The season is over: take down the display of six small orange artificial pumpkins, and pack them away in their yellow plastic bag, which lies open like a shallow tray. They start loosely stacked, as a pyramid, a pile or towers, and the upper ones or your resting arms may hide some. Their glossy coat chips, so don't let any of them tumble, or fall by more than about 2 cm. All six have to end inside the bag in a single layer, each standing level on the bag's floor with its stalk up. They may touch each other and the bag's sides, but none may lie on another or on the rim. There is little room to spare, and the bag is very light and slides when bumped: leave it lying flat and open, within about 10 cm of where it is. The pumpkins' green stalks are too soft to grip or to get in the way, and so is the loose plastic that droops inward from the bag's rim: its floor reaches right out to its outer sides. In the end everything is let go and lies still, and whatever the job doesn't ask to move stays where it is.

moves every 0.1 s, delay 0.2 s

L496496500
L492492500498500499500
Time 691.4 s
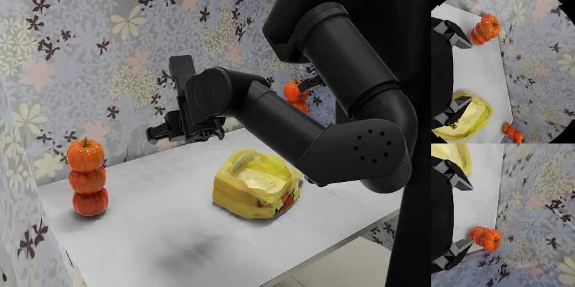C523 R569596589441559555569501573107e652587507 L478596487473559576594498535107e555566393

L473488502494500499500e445516501
L457485503491500498500e414521508
L438487503487499499500
L428491505486498498500
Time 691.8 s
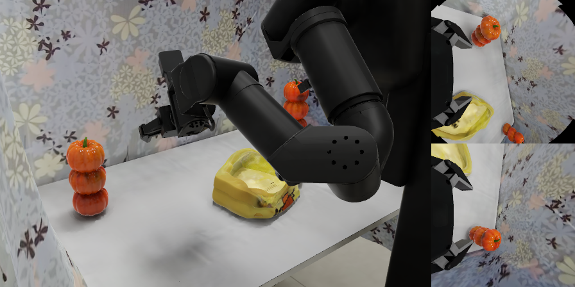C523 R569596589441559555569501573107e652587507 L470594487476567571593496535107e537569395

L426493507486499497500
L428495506485499496500
L438497505486499496500e428455519
L446498502488499496500
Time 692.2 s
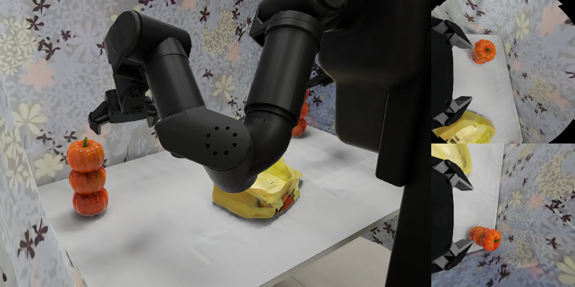C523 R569596589441559555569501573107e652587507 L442592489479582554593499538107e500565404

L467500501493500497500
L483499500496500499500
L495501501
hold
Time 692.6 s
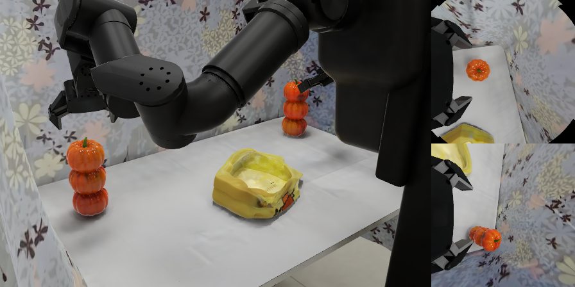C523 R569596589441559555569501573107e652587507 L427592489482588544592500538107e482553409

hold
hold
hold
L497508505500500500487
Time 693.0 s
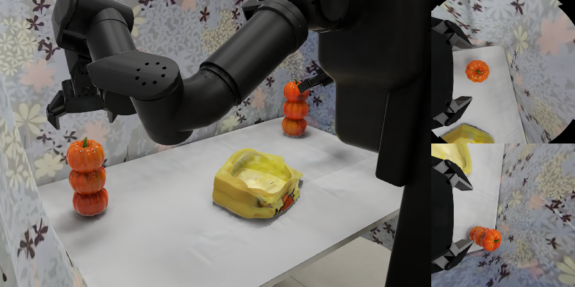C523 R569596589441559555569501573107e652587507 L426592490482588543592500538107e481552411

L493517511500500500487
L494529512500500500490
L495536511
L499539505e503504499
L501536501e504502496
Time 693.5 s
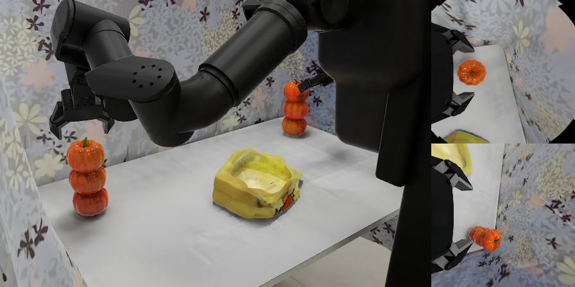C523 R569596589441559555569501573107e652587507 L423602494481588544592501538094e481554412

L501529497
L502523498
L501513499
L501508499
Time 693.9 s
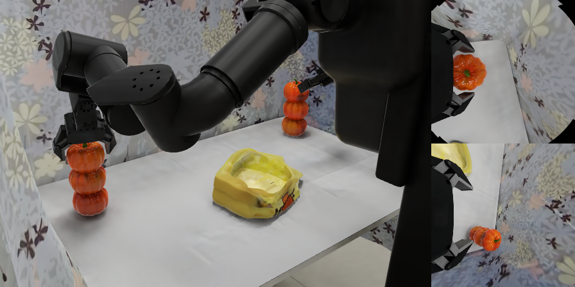C523 R569596589441559555569501573107e652587507 L423613495482588544592500538094e482556412

L500503500
hold
hold
hold
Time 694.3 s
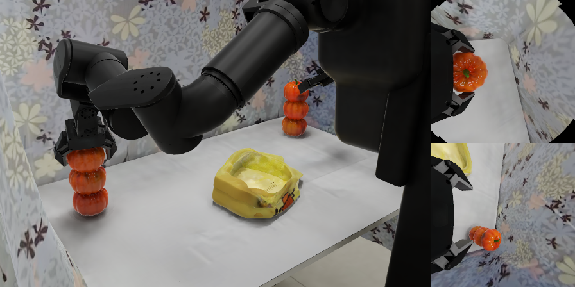C523 R569596589441559555569501573107e652588508 L423615495482588543592500538094e483556412

R500497503499499499500 L500499500500499500494
R501493506498498498500 L500498500500500500494
R502484524496493494500 L500494501501500500489
R503480539493489490500 L500491501500500500489
R512484564491486482500e540435659 L500488500500500500489
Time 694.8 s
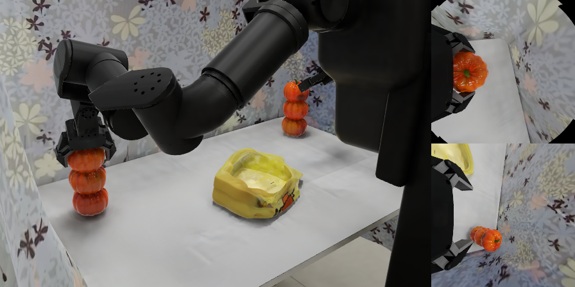C523 R568595589439563548564503577107e652587519 L424615495482588543592500539086e483556412

R517483581487480476500e537400673 L499484501501500500489
R524478592487480473500e527382663 L507480505501502500489e495489497
R530474598490484473500e512376632 L515478509500503500489e494488497
R527476575496494482500e505408573 L533486518500506501494
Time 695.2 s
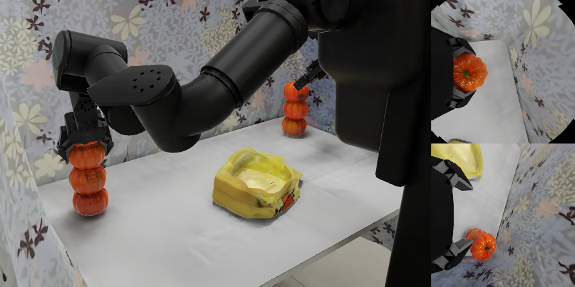C523 R566597602444579524543503590107e658573552 L425609495483588544593499538079e482556412

R515488537499498491500e502451529 L549494527500509501494
R504499510500499497500 L561498534501512500494
R500500502 L564497536501513500504e502516515
L566498537501513500500e501519522
